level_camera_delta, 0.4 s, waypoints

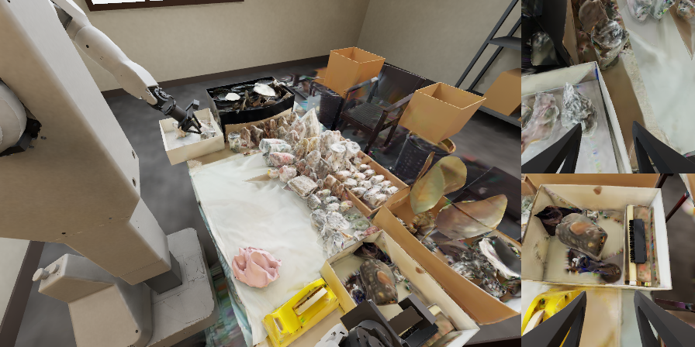R 249 529 69, 59 75 31, 46 0 -89, 49. L -299 566 845, 63 77 11, 19 -1 -98, 52. Camera 721, 0 72 69, 100 0 0

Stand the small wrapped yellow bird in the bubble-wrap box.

R500500500500500500501 L632513402492489494499
